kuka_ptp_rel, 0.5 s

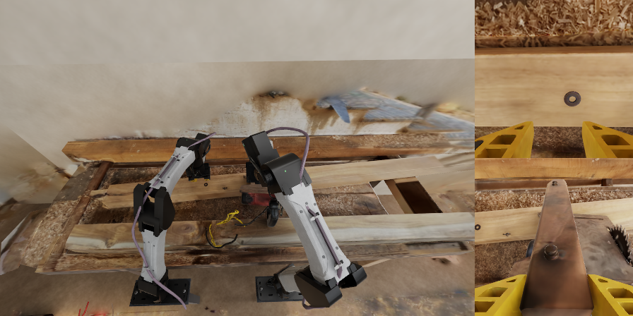R joints 26 83 109 -84 17 21, 296 -141 355, 59 -4 -80, -1 -100 4, 43. L joints -18 124 117 -79 -2 -22, 418 104 133, 8 2 -100, 8 -100 -2, 36. Camera -61 -54 871, 63 -1 -78, -3 -100 0

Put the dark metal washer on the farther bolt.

R: PTP_REL {A1 -4.46, A2 -0.85, A3 -2.19, A4 1.00, A5 -3.64, A6 -0.54}
R: GRIP(0.0)
L: PTP_REL {A1 -0.36, A2 2.42, A3 2.70, A4 -1.42, A5 0.45, A6 0.40}
L: GRIP(36.0)
